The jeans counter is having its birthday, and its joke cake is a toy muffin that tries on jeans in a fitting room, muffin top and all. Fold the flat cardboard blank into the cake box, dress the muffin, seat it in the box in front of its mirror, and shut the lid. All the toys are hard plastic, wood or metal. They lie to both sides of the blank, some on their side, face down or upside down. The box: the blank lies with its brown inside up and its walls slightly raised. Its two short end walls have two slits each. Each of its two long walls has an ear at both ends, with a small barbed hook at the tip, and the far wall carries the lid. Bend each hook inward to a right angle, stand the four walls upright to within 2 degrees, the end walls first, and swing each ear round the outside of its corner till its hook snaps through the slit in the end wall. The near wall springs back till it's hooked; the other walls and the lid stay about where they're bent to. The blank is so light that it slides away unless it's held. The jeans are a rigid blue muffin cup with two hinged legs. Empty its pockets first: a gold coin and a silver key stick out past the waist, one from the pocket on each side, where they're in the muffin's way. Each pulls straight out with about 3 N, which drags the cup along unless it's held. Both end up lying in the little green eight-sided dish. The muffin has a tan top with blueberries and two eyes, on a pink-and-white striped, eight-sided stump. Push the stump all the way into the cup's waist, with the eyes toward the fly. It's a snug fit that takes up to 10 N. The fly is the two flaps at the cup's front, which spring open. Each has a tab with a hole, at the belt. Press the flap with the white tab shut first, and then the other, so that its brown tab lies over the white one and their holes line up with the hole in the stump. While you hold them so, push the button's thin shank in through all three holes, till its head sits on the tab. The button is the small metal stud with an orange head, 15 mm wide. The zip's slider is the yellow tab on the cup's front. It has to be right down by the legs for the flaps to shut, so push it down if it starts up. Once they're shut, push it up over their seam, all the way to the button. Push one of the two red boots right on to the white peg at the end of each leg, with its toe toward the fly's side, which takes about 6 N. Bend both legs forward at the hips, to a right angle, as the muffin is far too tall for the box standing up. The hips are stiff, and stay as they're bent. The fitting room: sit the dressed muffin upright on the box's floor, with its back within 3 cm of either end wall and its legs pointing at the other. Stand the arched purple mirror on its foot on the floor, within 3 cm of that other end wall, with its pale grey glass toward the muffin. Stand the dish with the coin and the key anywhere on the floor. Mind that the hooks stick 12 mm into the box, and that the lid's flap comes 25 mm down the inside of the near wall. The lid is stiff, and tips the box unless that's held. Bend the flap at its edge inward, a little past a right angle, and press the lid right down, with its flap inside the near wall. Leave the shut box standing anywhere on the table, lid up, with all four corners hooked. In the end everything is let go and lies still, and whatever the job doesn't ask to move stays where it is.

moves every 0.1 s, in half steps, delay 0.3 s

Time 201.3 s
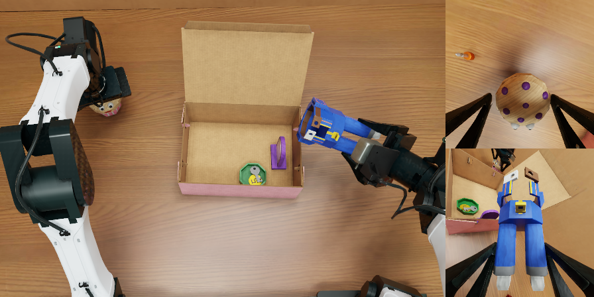C570 R564681318438541567532435569066 L432714355493597521594500533082

L500502500500500500460
hold
hold
hold
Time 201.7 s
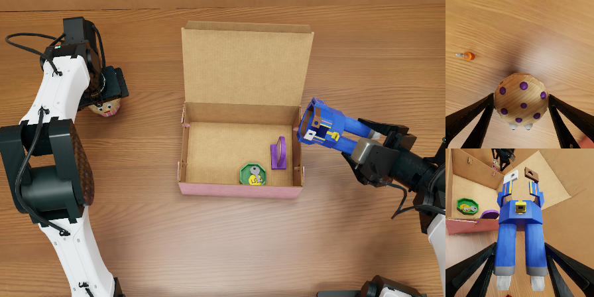C570 R564681318438541567532435569066 L432715355493597522594500533077

hold
R473492490489496502490 L501478498
R445484477479490504490 L501456498
R440474477479490504490 L501444498
R440452487486492499490 L511428498506494492490
R438446489485492496490 L518414499512490484490
R444452491485492496490 L524406501516486479490
R446454489484492495490 L532392497520482473490
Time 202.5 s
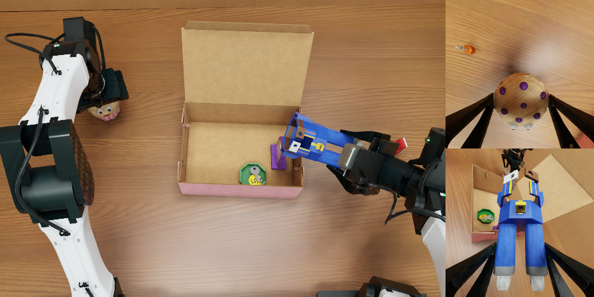C570 R555683312432547556529448580066 L433714352493598516594501533077

R440456487482492491490 L540386493521478466490
R443458490483492492490 L543394489519478464490
R470468503492500494490 L552402477515474459490
R493480512499506494490 L559406464509472454490
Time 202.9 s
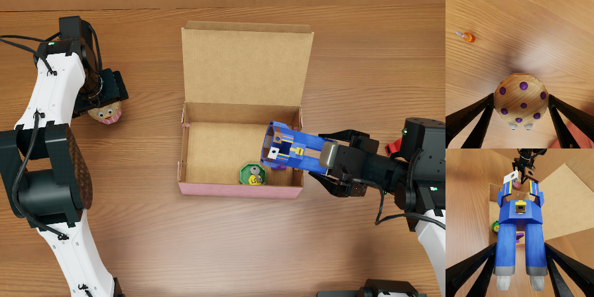C570 R544679307427554542522460589066 L435709349500599515592495538077

R502484514502506494490 L568402459507470448490
R502484514504504495490 L572398464508468446490
R500482513505502496490 L579400467506468445490
R500480513505502496490 L589404464503470442490
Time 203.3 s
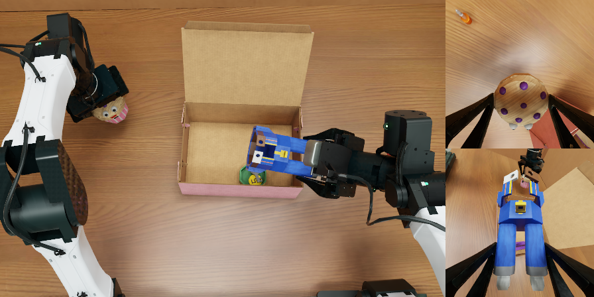C570 R539676305427558536518466592066 L440701344514598517585480549077

R500482510505502496490 L595408466500474440490
R501490506 L603408465497478440490
L581422475500486453490
L588422476497488453490
